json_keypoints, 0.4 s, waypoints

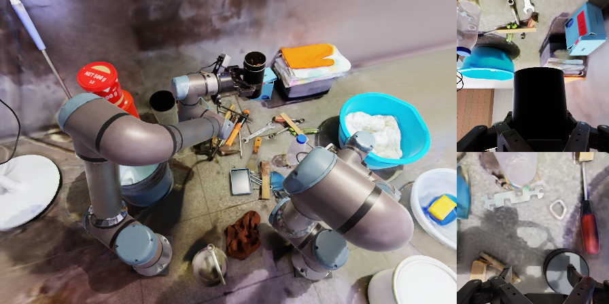R 323 -427 47, 0 0 -100, 65 -76 0, 87. L 598 -70 352, 42 -88 -22, 91 42 1, 78. Camera -146 29 1061, 50 -1 -86, 2 -100 2
{"right": {"points": [323.1, -426.2, 167.1, 289.0, -386.0, 46.8, 357.9, -467.3, 47.3]}, "left": {"points": [547.7, 35.5, 378.1, 641.9, -49.7, 352.7, 553.2, -91.3, 351.8]}}

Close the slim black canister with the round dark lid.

{"right": {"points": [319.0, -471.4, 166.0, 294.3, -424.3, 45.9, 344.0, -519.2, 46.2]}, "left": {"points": [547.5, 35.4, 378.1, 623.4, -58.4, 352.4, 571.6, -82.7, 351.9]}}
